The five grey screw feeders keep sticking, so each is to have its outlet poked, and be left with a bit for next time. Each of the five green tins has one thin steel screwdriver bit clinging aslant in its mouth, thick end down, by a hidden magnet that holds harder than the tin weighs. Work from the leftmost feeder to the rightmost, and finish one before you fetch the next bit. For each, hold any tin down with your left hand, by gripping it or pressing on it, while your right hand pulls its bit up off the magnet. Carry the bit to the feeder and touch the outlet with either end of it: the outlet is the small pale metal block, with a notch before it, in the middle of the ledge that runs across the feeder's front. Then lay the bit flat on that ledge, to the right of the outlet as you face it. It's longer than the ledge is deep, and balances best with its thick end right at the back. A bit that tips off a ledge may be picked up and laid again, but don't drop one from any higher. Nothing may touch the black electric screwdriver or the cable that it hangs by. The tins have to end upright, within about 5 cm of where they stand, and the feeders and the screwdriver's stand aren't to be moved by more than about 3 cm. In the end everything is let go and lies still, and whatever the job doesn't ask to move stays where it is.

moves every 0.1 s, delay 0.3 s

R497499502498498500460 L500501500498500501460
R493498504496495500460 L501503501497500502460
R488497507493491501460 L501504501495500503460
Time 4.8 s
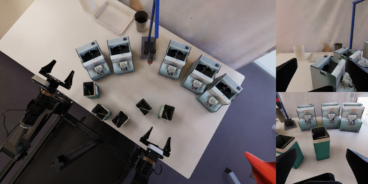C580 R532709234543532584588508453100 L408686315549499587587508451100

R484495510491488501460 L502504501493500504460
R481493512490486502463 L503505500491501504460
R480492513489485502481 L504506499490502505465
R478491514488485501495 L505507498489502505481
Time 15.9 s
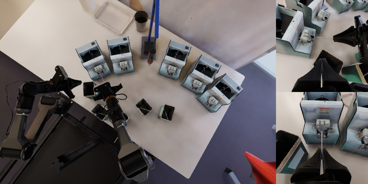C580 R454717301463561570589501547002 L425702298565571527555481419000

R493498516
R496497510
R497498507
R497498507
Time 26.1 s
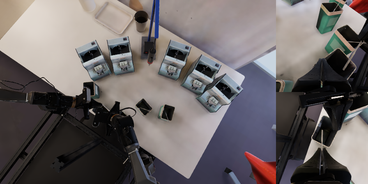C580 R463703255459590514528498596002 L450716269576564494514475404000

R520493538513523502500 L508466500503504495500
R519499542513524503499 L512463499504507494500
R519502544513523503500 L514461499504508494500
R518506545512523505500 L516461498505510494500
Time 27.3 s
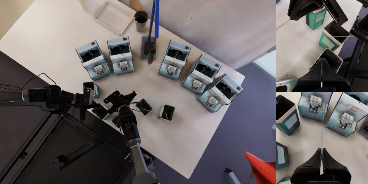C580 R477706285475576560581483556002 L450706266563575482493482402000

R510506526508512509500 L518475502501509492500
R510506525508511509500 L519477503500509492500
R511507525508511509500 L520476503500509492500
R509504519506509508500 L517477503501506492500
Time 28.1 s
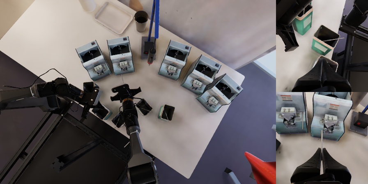C580 R482715299481565574595492532001 L456703264557575466471479407000

R506500511504504504500 L515480505501503492500
R505500510504503503500 L514481506501502492500
R505499510504504504500 L514481506501502492500
R505499509504504504500 L513481506501502492500
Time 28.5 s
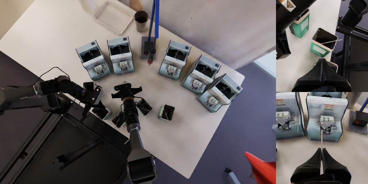C580 R483717302481562577596497526001 L458702264556573461465477409000

R505498507504503503500 L512482506502501492500
R504496505503502502500 L511482506502500492500
R504495504502501502500 L510483506502499493500
R503495503 L510483506502498493500
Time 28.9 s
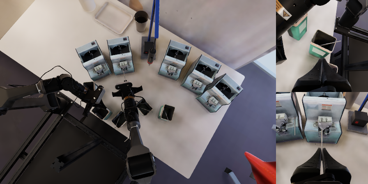C580 R483719304482559578597499523001 L459701264555572457461476411000

R503495503 L510483506502498493500
R502495503 L508486505502498494500
R501495503 L505490504502498496500
R501496502 L503494503502499497500
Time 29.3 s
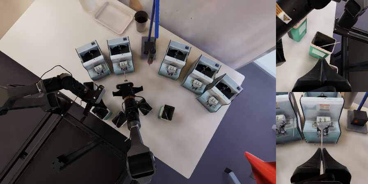C580 R484719305482559579598501522001 L460700264555571456460476411000

R500496502 L502497502
R500497502
R500497501
R500498501
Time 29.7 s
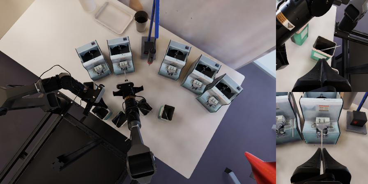C580 R484719305482558579598501522001 L461697265559569457460479411000

R500498501
R500498501
hold
hold
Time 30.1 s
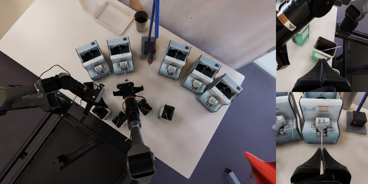C580 R485718305482558579598501522001 L462697266560569458460480410000

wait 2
R499504509
R498509518
R497509522
R497509520
R497507514
R498506508
R499505507
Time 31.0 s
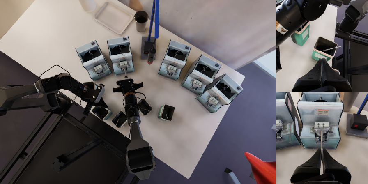C580 R484719311482557580598501522001 L462697266560569458460480410000

R498505507
R503505501
R507505495501500500500
R517507497502500501500
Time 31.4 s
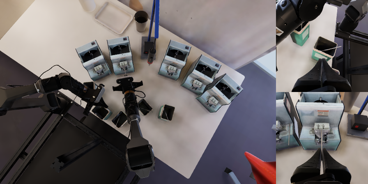C580 R484719312482558580598501522001 L462697266560569458460480410000

R526508499503500501500
R526510506504500501500
R521513511504500501500
R512513508
